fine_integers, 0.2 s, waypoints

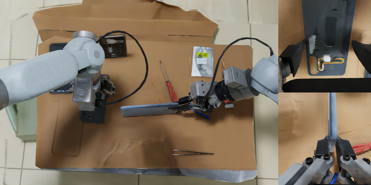R 435 -103 50, -4 77 -64, 100 0 -6, 9. L 500 128 10, 1 0 -100, 16 99 0, 72. Camera 121 22 1224, 30 -2 -95, -7 -100 0
43494,-10276,4955,-17031,-16611,-7341,902,49977,12801,988,2444,31269,-23,7240

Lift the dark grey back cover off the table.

43471,-10279,4960,-17123,-16528,-7275,3614,49959,12844,961,2374,31352,-38,5516
